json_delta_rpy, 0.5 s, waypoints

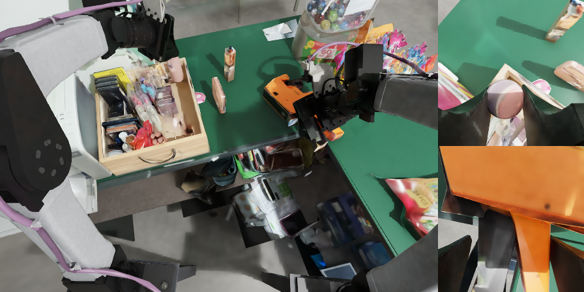R 404 -198 25, 41 26 -87, 55 -84 0, 87. L 533 194 156, 70 -47 -54, -56 -83 -2, 32. Camera 51 17 571, 45 6 -89, 8 -100 -3

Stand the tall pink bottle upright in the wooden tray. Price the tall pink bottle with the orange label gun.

{"right": {"position": {"x": 0.0, "y": -0.4, "z": -0.2}, "rotation": {"roll": -0.2, "pitch": 0.0, "yaw": -0.1}}, "left": {"position": {"x": -5.8, "y": -2.5, "z": -38.5}, "rotation": {"roll": 0.0, "pitch": 3.6, "yaw": -0.1}, "grip": 0.20}}
